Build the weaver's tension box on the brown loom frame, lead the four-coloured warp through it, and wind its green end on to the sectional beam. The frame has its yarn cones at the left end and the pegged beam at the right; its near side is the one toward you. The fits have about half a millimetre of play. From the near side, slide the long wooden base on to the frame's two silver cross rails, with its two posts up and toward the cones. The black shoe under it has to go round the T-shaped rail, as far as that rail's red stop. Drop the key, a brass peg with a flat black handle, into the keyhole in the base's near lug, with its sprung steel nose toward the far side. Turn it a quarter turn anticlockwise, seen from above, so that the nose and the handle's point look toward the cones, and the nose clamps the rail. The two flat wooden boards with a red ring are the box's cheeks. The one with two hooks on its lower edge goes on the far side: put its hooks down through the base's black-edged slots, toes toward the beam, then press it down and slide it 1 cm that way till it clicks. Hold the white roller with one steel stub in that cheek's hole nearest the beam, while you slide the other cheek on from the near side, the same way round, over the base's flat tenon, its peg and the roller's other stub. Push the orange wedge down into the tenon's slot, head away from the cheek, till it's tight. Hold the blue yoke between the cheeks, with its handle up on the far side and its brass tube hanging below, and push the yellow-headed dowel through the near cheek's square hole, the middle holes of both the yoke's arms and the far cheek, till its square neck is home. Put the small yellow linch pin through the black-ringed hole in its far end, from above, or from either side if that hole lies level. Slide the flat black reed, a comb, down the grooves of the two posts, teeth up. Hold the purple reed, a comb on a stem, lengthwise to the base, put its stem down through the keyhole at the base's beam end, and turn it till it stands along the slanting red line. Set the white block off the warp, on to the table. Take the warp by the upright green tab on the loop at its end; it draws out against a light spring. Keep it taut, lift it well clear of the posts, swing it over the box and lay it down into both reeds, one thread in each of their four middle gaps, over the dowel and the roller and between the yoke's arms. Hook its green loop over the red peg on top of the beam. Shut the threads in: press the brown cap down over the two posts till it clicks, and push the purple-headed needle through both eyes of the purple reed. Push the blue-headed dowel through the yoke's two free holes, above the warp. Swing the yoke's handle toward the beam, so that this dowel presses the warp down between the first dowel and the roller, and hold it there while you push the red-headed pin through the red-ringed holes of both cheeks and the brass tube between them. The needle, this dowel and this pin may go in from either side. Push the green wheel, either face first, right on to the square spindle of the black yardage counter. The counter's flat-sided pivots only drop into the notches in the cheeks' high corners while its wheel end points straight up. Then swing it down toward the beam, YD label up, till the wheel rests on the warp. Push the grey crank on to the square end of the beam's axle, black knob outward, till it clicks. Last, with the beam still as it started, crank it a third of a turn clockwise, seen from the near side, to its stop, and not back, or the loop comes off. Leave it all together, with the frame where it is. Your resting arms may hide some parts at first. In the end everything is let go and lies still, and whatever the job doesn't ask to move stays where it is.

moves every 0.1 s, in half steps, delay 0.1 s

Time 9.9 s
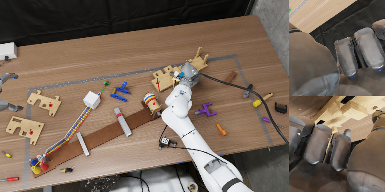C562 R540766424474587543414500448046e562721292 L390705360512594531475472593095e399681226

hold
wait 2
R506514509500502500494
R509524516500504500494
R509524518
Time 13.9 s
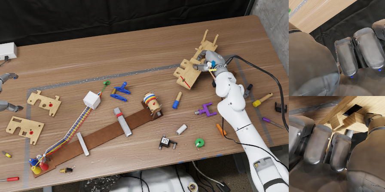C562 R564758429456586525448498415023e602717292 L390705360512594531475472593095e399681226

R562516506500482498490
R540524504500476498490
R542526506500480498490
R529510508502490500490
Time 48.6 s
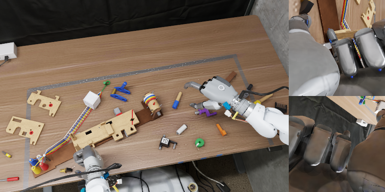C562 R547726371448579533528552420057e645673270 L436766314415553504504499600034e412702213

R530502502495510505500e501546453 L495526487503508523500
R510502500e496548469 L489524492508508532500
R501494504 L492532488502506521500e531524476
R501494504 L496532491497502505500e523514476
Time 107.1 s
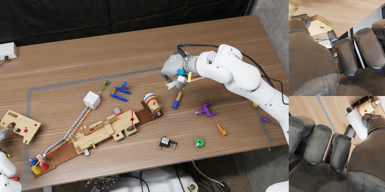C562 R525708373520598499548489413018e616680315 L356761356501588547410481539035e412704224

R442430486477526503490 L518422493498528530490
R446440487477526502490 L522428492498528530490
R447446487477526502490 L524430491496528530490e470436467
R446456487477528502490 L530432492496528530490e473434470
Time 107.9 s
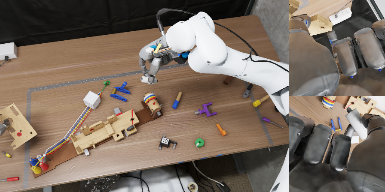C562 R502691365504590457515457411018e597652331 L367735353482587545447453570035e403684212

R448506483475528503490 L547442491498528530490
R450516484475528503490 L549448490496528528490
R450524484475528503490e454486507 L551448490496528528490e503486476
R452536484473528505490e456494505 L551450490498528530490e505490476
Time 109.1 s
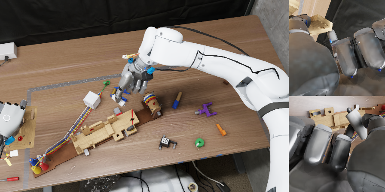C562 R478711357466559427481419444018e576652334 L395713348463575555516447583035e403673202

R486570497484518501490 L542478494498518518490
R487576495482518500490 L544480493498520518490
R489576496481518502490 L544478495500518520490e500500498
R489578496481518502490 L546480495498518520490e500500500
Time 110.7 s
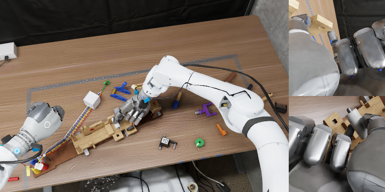C562 R472758356437531429473405483018e570677330 L422707342458560568568472568035e401668204

R506554493e487508495 L575492493498530528490
R509528494 L573496492498530528490
R504504503 L571498492498530530490
L571502490498530530490
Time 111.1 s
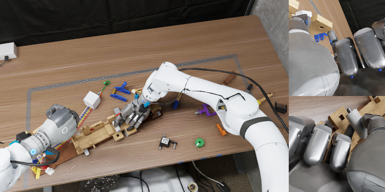C562 R472764355437531429473405483018e569678329 L435708340460553575584489553035e400666208

L576508489498520520490
R502504498 L578516489498510508490e495504524
L578522487499506504490e496508522
L576526489502506502490
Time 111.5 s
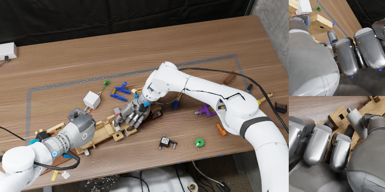C562 R472765355437531429472405483018e569678330 L449711338462551577589498546035e398664213

L575530491
L572538488
L553530488
L549536488
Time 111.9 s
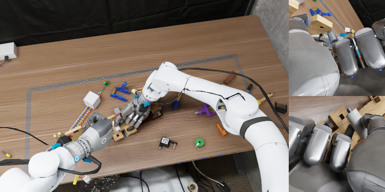C562 R472765355437531429472405483018e569678330 L461716337463549579590498544035e398664217

Re499488504 L553546492e495500534
Re499488504 L562558486e495494546
R505502505 L545538489
L538544493
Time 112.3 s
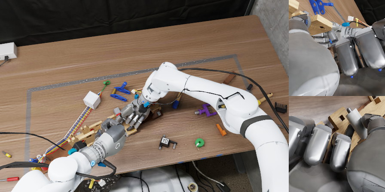C562 R472765355437531429472405483018e568677330 L470725335463550578590497544035e397664223

L537554497
L545566499
L537550499e503580527
L538560502e516610513
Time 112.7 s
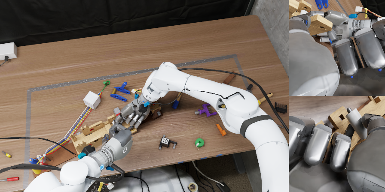C562 R472765355437531429472405483018e568677330 L473734335462549578589499545035e398672227

L540566502
L531572500
L521550498
L513552498e524552491
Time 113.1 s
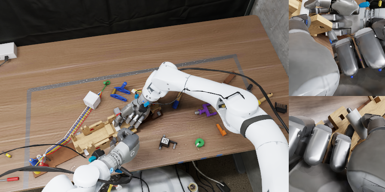C562 R472765355437531429472405483018e568676330 L479747336463550578590498544035e402688227

L507554506e525550489
L506562499
L507552497
L504530499
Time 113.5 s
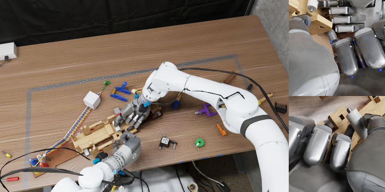C562 R472765355437531429472405483018e568676330 L480757337463549579590498544035e405696226

L499520504
L498516510
L496518511
L496514509
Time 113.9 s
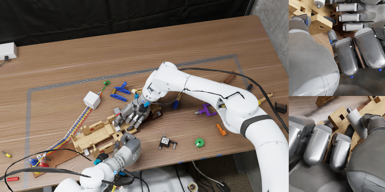C562 R472765355437531429472405483018e568676330 L479761338463550578590498544035e407698226

Re499490504 L496512509
Re499490504 L498510510
R505504503 L498510508
L498510508
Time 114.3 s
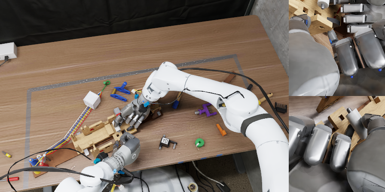C562 R472765355437531429472405483018e568675330 L479764339463550578590498544035e408699226

L499506506
hold
L500496502
L500496502
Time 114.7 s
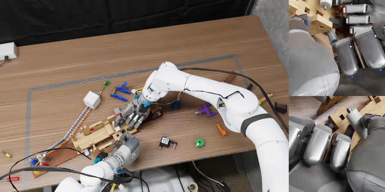C562 R472765355437531429472405484018e568675330 L478765340463550578590498544035e408700226

hold
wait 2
R499500504496500499490
R498500508494500499490
R498500508
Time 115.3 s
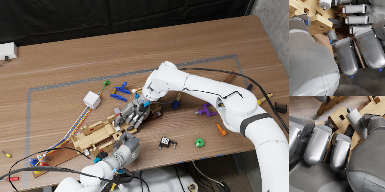C562 R472765356437529428472405486018e567675330 L478765340463550578590498544035e408700226

hold
hold
hold
hold
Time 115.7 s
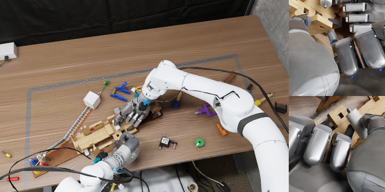C562 R472765356437529428472405486018e565675330 L478765340463550579590498544035e408700226

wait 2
R500500502
R497500505
R496500507
R496500507
R496500507
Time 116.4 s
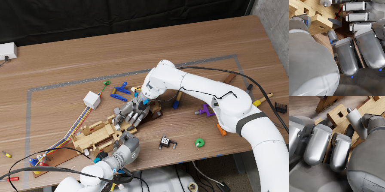C562 R472765357437529428472405486018e563674330 L478765340463550579590498544035e408700226

R496500507
R497500505
R497500505
R499500506
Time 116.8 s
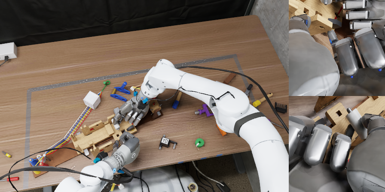C562 R471765357437529428472405487018e562674330 L478765340463550579590498544035e408700226

R500500500
hold
hold
hold
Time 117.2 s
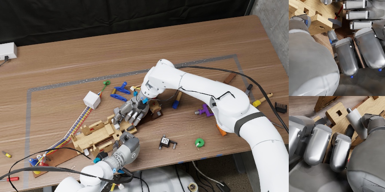C562 R471765358437530428472405486018e562674330 L478765340463550579590498544035e408700226

hold
R500500502
R497500505
R497500505
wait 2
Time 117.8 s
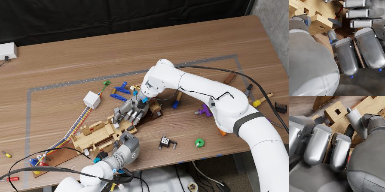C562 R471764358437529428472405486018e561674330 L478765340463550579590498544035e408700227

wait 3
L497498505
L496498511
L493498515498500500490
L494500509
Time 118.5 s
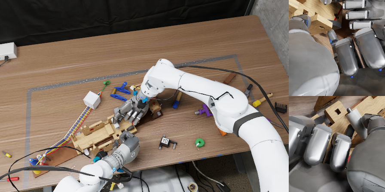C562 R471765358437529428472405486018e561674330 L478765341464550578590498543035e408700227

L497498505
hold
hold
hold
L500500502
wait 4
L500502502
hold
hold
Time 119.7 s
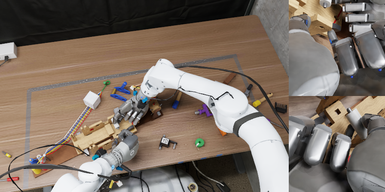C562 R471765358437529428472405486018e561674330 L477764342463550578590498544035e408700228

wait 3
L500500502
L497500505
L496498507
L497500505
L496500509
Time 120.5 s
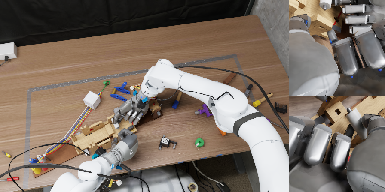C562 R471765358437529428472405486018e561674330 L477764343463550578590498543035e408700229

L493500513
L494500509
L500500500
L500500500
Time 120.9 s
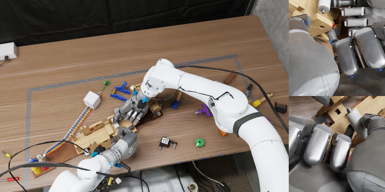C562 R471765358437529428472405486018e561674330 L476764345464550578590498543035e408700229

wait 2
L498500502
L495500505
L494500507
L500500500
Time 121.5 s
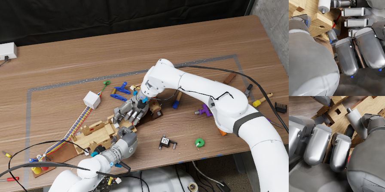C562 R471765358437529428472405486018e561674330 L476764345464551578590498543035e408700230

L500500500
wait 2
L498502502
L495502503
L495502505
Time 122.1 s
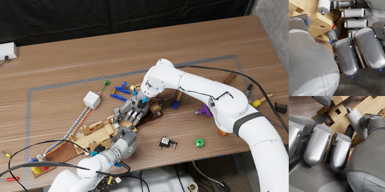C562 R471765358437529428472405486018e561674330 L476764345464550578590498543035e408700230

L500500500
L500500500
hold
hold
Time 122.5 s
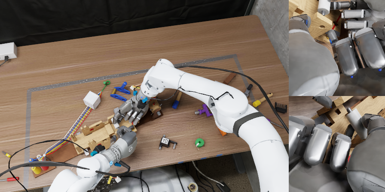C562 R471765358437529428472405486018e561674330 L476764346464551578590498543035e408701230

L498500502
L497498504
L497498504
L495498505
L495498505
L495498503
L497498504
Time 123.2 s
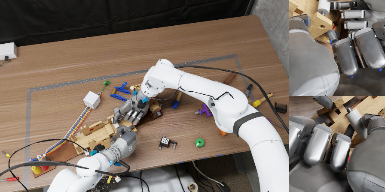C562 R471765358437529428472405486018e561674330 L475764346464551578590498543035e408700230

L497498504
L497498504
L497498504
L498498502
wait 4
L497500505
L494500511
L496500509
L497498505
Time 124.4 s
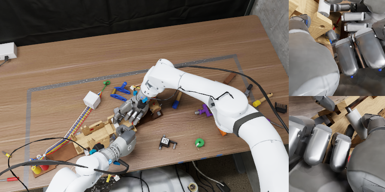C562 R471765358437529428472405486018e561674330 L475764347464551578590498543035e408700231

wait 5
L499500504
L497504504
L497502505
L500500500
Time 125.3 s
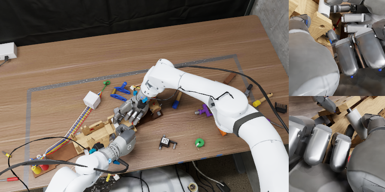C562 R471765358437529428472405486018e561674330 L475764348464551578590498543035e408701231

L500500500
L500500498
hold
L500500498502500500490
L500500498505500503490
L500500498507500504490
L501502496507500504490
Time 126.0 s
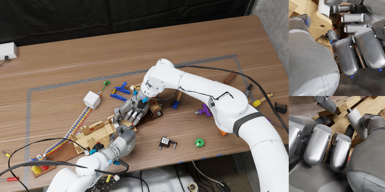C562 R471765358437529428472405486018e561674330 L475764348463548580590498543035e408701230

L503502496505500503490
L503502496505500503490
L503502496507500504490
L503502495507500504490
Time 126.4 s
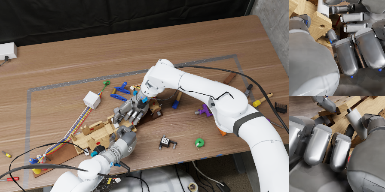C562 R471765358437529428472405486018e561674330 L475764347462543582590498543035e409701229

L504502493505500503490
L506504493505500503490
L503504495
L503504495
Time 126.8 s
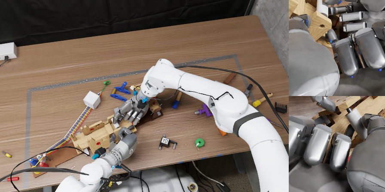C562 R471765358437529428472405486018e561674330 L475764347461539583590498543035e409701227

L503502495
L503502496
L503502496
L503502496
hold
L500502500
L500500500
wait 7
L500500500500500500514
L500500500500500500514
L500500500500500500511
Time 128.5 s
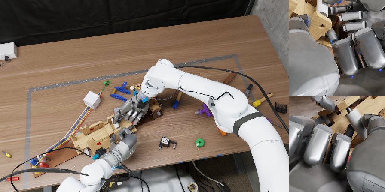C562 R471765358437529428472405486018e561674330 L475764347461539583590498543041e409701227

hold
hold
hold
hold
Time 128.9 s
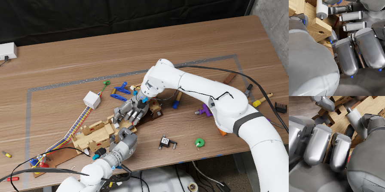C562 R471765358437529428472405486017e561674330 L475764347461539583590498543042e409701227

L500500498500500500513
L501498496500500500513
L501498496500500500506
L501498494
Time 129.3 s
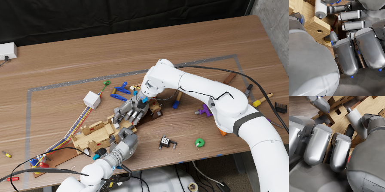C562 R471765358437529428472405486017e561674330 L475764347461539584590498543053e409701227

L501500496
hold
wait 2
R500500500500500502514
R500500500498500502512
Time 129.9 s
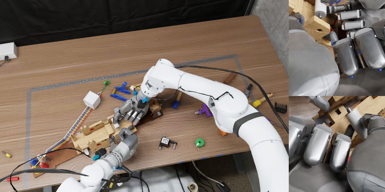C562 R471764358437529428472405486018e561674330 L476764346461539584590498543053e409701227

R502500500498500500520
R502498502500500500513
R503496505500500500506
R505494507
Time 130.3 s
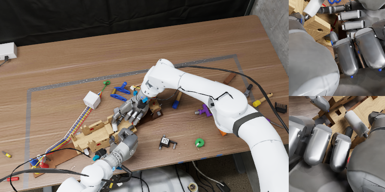C562 R471764358437528428472405487035e561674329 L476764346461539584590498543053e409701227

R503494505
R502496502
hold
hold
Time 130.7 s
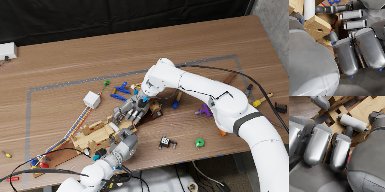C562 R471764359437529428472405486035e561674330 L476764346461539584590498543053e409701227

hold
hold
hold
hold
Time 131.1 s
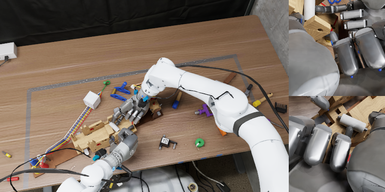C562 R471764359437528428472405487035e561674330 L475764346461539584590498543053e409701227

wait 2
L500502500495502497500
L498504500487506491500
L495500503486508491500
L488498510487506493500
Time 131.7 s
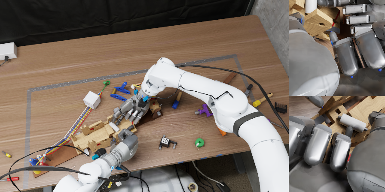C562 R471764359437528428472405487035e561674330 L476765345466548581592497540053e408700228

L492498509486506491500
L492498509486506491500
L490496510493504496460
L492494509500500500460
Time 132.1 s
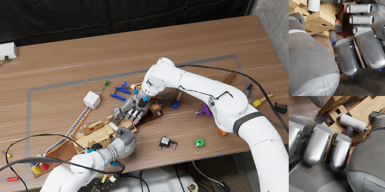C562 R471764359437528428472405487035e561674330 L476766345472557577593495537037e406698231

L497496504502500500466
L498496502502500500466
L498496502500500500466
L497496504
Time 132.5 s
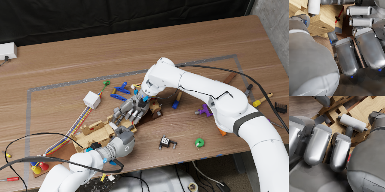C562 R471764359437528428472405487035e561674330 L476766345472557577593495537037e406698232

L497496504
L499496504
L497498504
L498498502
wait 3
L502500500
L503502496
R498502500513498495500 L506502493
